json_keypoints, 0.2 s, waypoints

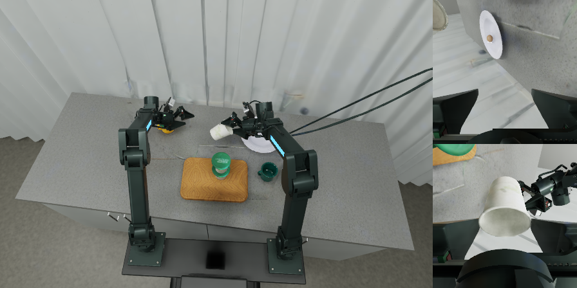R 453 -28 270, 27 81 -52, -5 55 83, 71. L 541 160 186, 33 -80 -50, 8 55 -83, 85. Camera -150 -9 1169, 50 3 -87, 5 -100 0
{"right": {"points": [420.9, -124.6, 333.0, 455.2, -52.9, 232.3, 450.9, -2.4, 307.8]}, "left": {"points": [501.3, 255.9, 245.2, 545.1, 188.4, 141.9, 537.1, 130.9, 229.2]}}

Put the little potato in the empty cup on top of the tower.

{"right": {"points": [402.3, -113.0, 353.3, 438.8, -53.1, 246.4, 423.8, 5.7, 310.8]}, "left": {"points": [508.3, 278.8, 242.3, 555.3, 223.8, 132.8, 535.0, 154.4, 210.2]}}
